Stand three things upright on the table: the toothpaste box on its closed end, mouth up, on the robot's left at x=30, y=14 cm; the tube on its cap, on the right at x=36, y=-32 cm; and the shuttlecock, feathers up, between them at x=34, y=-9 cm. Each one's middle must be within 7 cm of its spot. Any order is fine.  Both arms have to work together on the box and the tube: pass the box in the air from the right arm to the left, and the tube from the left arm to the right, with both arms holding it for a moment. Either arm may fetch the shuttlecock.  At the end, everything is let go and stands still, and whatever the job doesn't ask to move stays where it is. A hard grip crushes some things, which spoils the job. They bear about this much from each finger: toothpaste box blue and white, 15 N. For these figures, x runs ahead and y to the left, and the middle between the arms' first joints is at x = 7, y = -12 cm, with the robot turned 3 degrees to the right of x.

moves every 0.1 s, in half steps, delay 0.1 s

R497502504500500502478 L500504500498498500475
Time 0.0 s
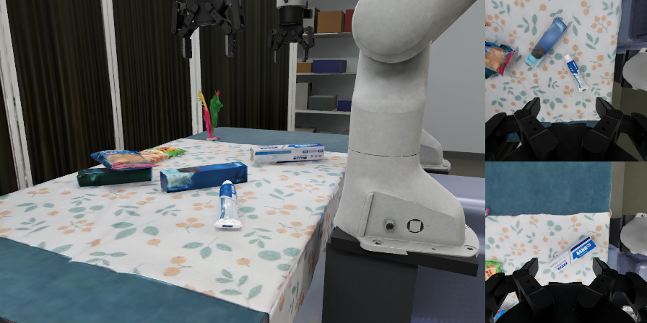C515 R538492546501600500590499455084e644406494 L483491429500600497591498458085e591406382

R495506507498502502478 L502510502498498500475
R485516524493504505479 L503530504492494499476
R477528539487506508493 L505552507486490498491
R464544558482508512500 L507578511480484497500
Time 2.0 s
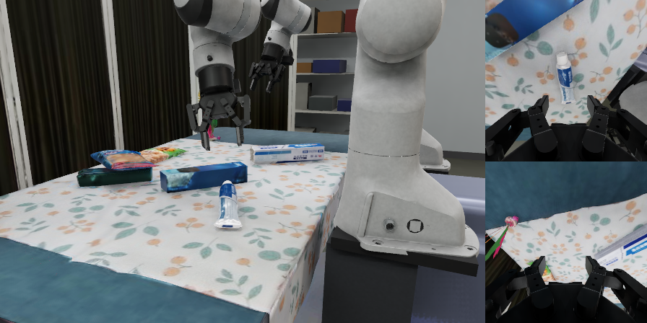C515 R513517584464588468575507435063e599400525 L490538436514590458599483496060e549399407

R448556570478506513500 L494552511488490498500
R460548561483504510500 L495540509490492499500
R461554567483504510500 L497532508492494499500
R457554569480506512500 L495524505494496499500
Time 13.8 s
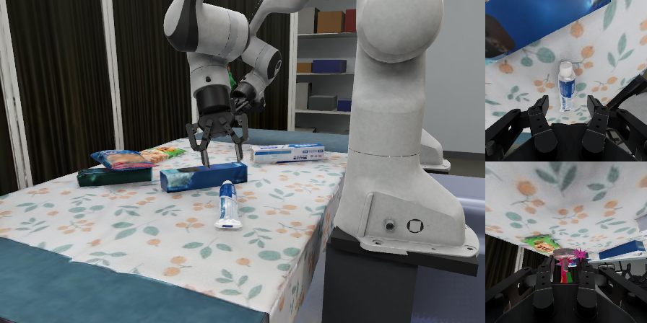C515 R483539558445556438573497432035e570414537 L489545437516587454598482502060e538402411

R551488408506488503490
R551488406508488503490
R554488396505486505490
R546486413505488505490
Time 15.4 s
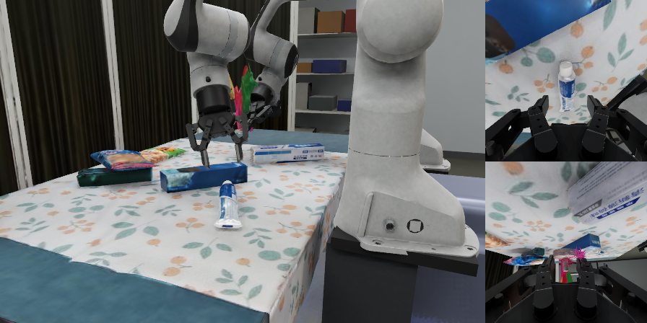C515 R499538513457556430584496445035e582404522 L489545437516587454598482502060e538402411

R553490418507488505490
R554490416505488507490
R557490409505488507490
R552492424507488505490
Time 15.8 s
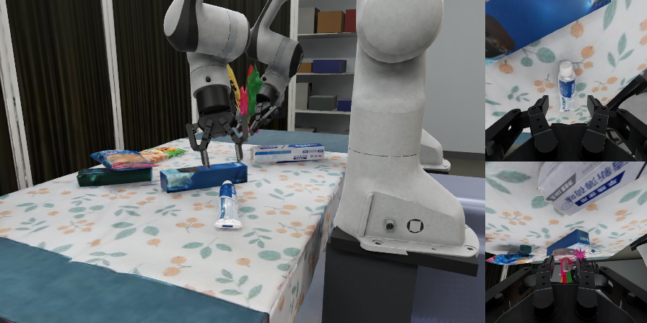C515 R504538500460556427586496449035e585402518 L489545437516587454598482502060e538402411

R555494423507488505490
R553492420507488507490
R558492411507486507490
R554494428507488505490
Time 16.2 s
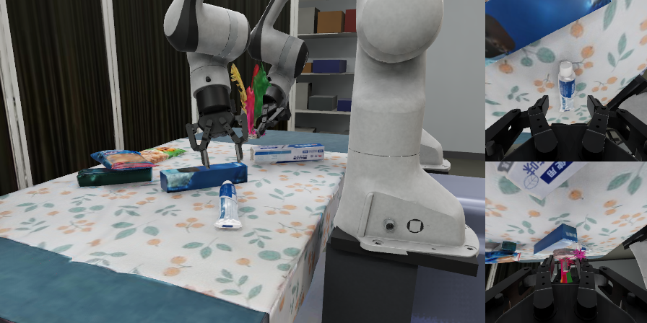C515 R508538488463556426588496453035e587401514 L489545437516587454598482502060e538402411

R554496427509488505490
R554498425509488505490
R557500417507486507490
R562512413507486507490
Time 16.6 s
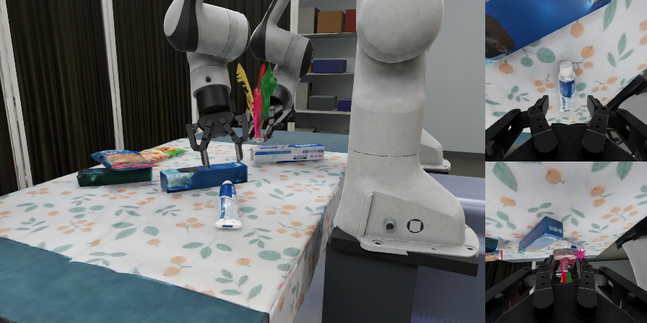C515 R511538478466556424590496456035e588401511 L489545437516587454598482502060e538402411

R561526417507486507490
R554526441509488505490
R547548454507490505490
R539566465507492505490
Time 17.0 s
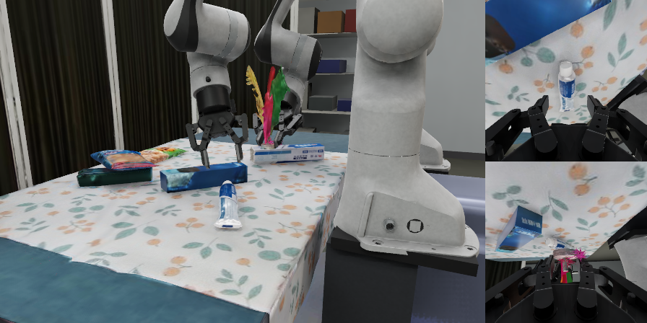C515 R516540466467556424591498459035e587401508 L489545437516587454598482502060e538402411

R533568476506492503490
R531580482506492501490
R522576485506492501490
R514570486506494503490
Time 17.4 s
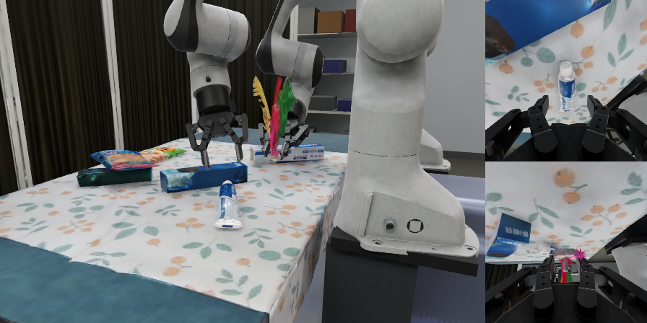C515 R519549463468556424592498460035e580404508 L489545437516587454598482502060e538402411

R512558485506494503490
R512552487504494503490
R514544488504492503490
R511538489504492503490
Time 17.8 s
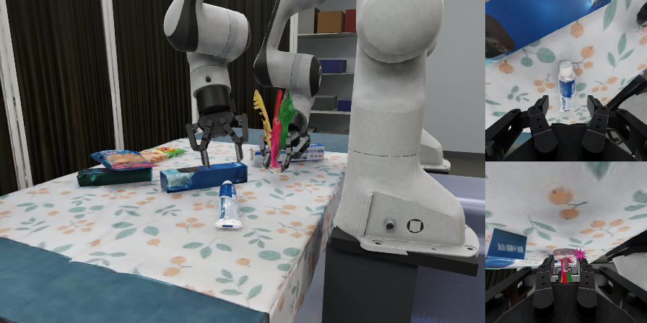C515 R519554462468557424592498460035e573407509 L489545437516587454598482502060e538402411

R511534491503494504490
R511530491503494504490
R513530494503494504490
R513528494503494504490
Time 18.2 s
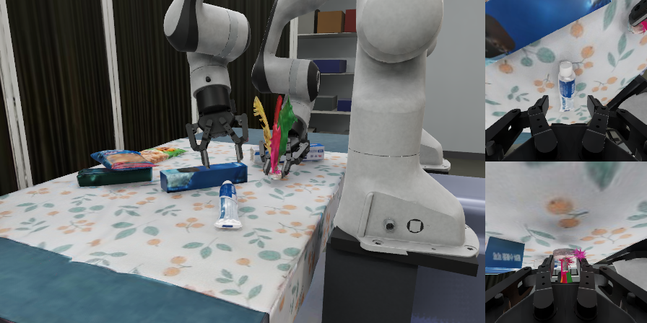C515 R520558462469557424592498460035e569409509 L489545437516587454598482502060e538402411

R511524493503494504490
R511522495503494504490
R511516495503494504490
R511514495503494504490
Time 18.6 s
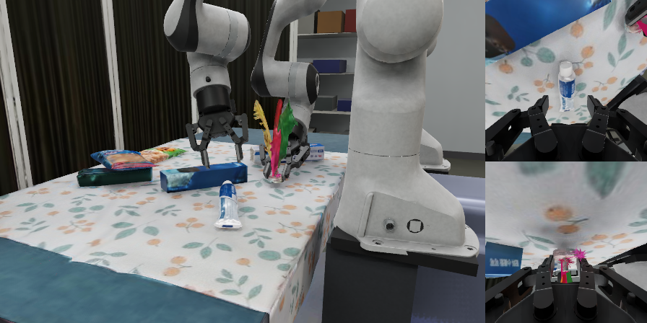C515 R520559462469557424592498461035e567410510 L489545437516587454598482502060e538402411

R510512497503494504490
R510512497503494504490
R512512498503494504490
R512512498503494504490
R512512498503494504490
R512512498503494504490
R512512498503494504490
R512510498
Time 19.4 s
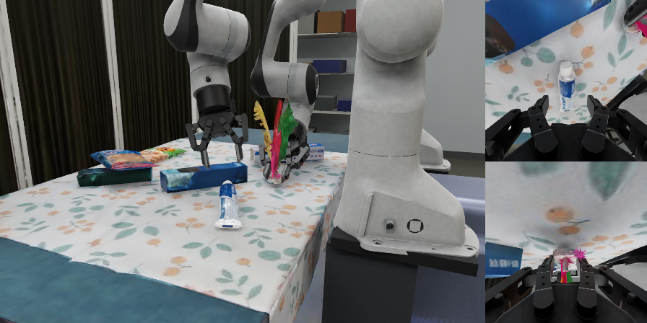C515 R520560461469557424592499462035e566411510 L489545437516587454598483502060e538402411

R508508497
R506504497
hold
hold
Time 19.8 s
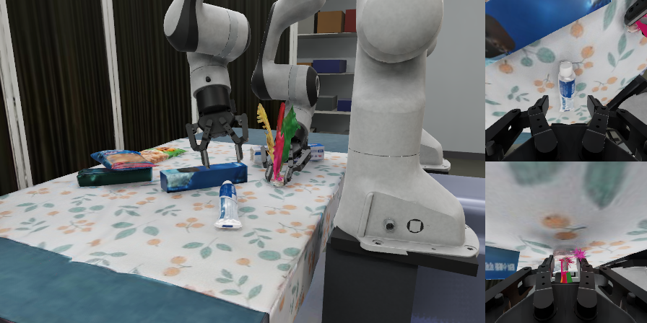C515 R521561461469557424593500463035e565411510 L489545437516587454598483502060e538402411

hold
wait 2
R500498498500500500529
R500498500500500500529
R500498500500500500529
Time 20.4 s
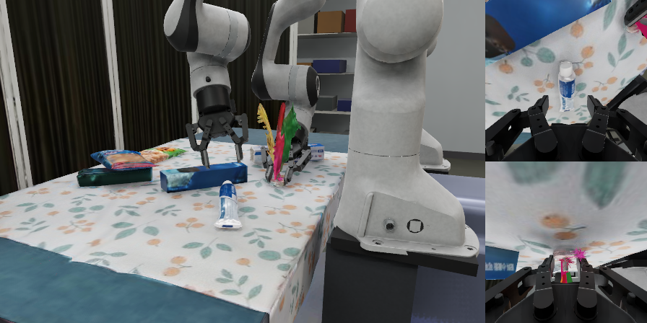C515 R521561461470557424593500463047e565411510 L489545437516587454598483502060e538402411

R500498500500500500522
R500498500500500500511
hold
hold
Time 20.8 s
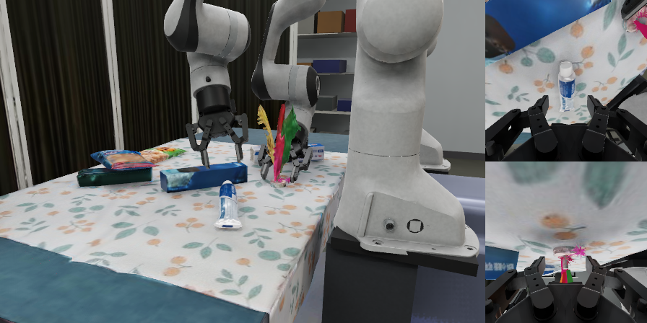C515 R521561461470557424593500463063e566411510 L489545437516587454598483502060e538402411

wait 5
R501496504
R503494508
R507482521
R514472534
R521454557502502498500
R528438576503504496500
R529420589505510491500
R526408594508514487500
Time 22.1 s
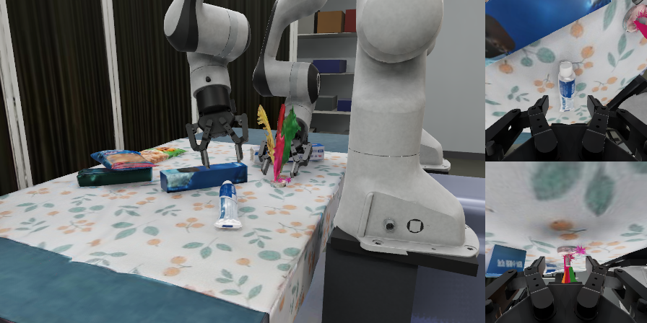C515 R522558469469559425592500462063e572408511 L489545437516587454598483502060e538402411

R518400589513522481500
R511398586517526476500
R506400579522530473500
R500404577524534471500
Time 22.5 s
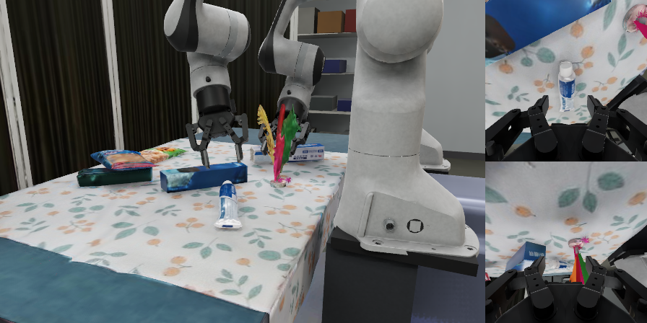C515 R521546482468568434587493451063e590401510 L489545437516587454598483502060e538402411

R498408574524536471500
R501412571524536471500
R503420569524536471500
R507426571524536471500
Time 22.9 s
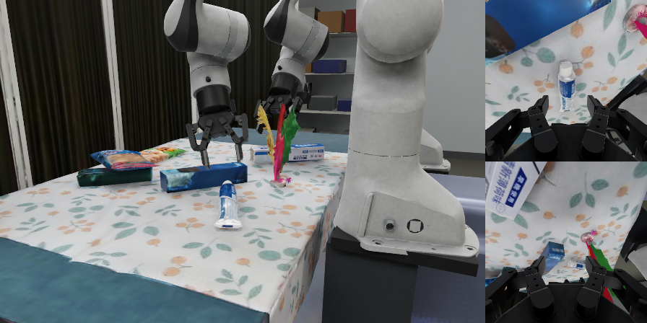C515 R517533494470582451574487434063e611398505 L489545437516587454598483502060e538402411

R515438571526538471521
R520448573526538469521
R533462571526540469521
R544474566526540469509
